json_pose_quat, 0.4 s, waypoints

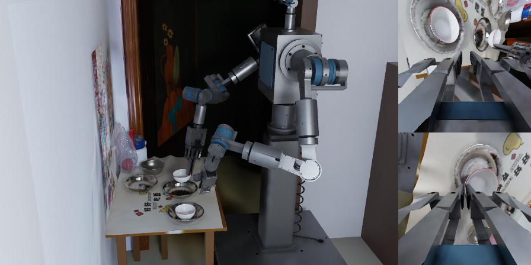R 419 -34 85, 19 9 -98, 89 41 21, 4. L 390 223 125, 6 -66 -75, 7 -74 66, 18. Camera 569 1776 941, -10 -93 -34, -99 11 0
{"right": {"position": [0.419, -0.034, 0.085], "rotation": [0.054, 0.538, 0.837, 0.090], "gripper": 0.004}, "left": {"position": [0.390, 0.223, 0.125], "rotation": [0.355, 0.934, 0.045, 0.016], "gripper": 0.018}}

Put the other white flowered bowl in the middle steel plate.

{"right": {"position": [0.430, -0.003, 0.047], "rotation": [0.054, 0.535, 0.838, 0.092], "gripper": 0.000}, "left": {"position": [0.391, 0.224, 0.124], "rotation": [0.355, 0.933, 0.044, 0.019], "gripper": 0.019}}
